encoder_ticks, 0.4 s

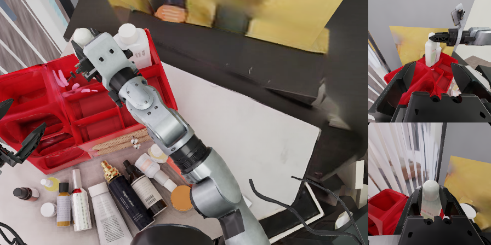R joints -111 7 20 60 38 25 2, 426 202 333, 69 71 -9, 72 -70 1, 31. L joints -13 68 58 -7 -55 56 -55, 281 289 315, 85 -53 -8, -53 -85 2, 71. Camera 119 1 952, 26 2 -97, 7 -100 0
783,2126,2275,2728,2482,2332,2070,31,1899,2820,2710,1966,1425,2690,1420,71

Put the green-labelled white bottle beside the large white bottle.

873,2155,2307,2692,2460,2290,2041,0,1899,2820,2710,1966,1425,2690,1420,71
